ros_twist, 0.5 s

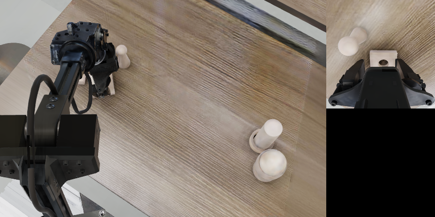R 262 161 27, 0 0 -100, -74 -67 0, 51. Camera 59 -96 748, 28 17 -95, 53 -85 0

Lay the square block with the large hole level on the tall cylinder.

twist: {linear: {x: -0.006, y: -0.004, z: -0.015}, angular: {x: -0.02, y: 0.01, z: 0.01}}
gripper: {position: 0.051}
